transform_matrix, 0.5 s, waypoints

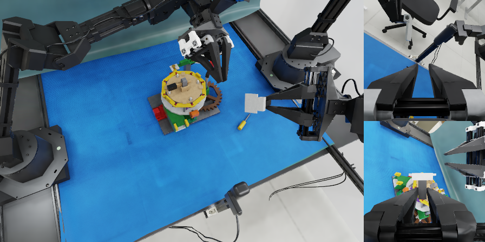R -188 -145 274, 52 82 -25, 70 -24 67, 11. L -98 -65 295, -91 -4 -40, -26 81 52, 14. Camera -331 135 646, 42 -20 -89, -39 -92 2
right matrix: -0.482 0.704 0.521 -0.188 0.524 -0.245 0.816 -0.145 0.702 0.667 -0.251 0.274; gripper: 0.011
left matrix: -0.306 -0.265 -0.915 -0.098 -0.582 0.812 -0.041 -0.065 0.754 0.520 -0.402 0.295; gripper: 0.014

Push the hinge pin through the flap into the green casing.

right matrix: -0.482 0.708 0.516 -0.180 0.521 -0.242 0.819 -0.218 0.704 0.663 -0.252 0.293; gripper: 0.000
left matrix: -0.381 -0.464 -0.800 -0.110 -0.732 0.680 -0.047 -0.061 0.566 0.567 -0.598 0.280
